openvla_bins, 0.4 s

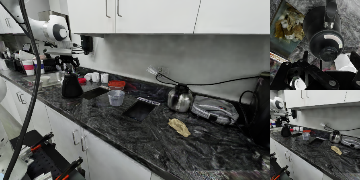R -486 -139 820, -8 85 52, -99 -2 -13, 89. Camera 384, 6 -93 -36

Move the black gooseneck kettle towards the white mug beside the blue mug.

126 149 140 127 128 129 255
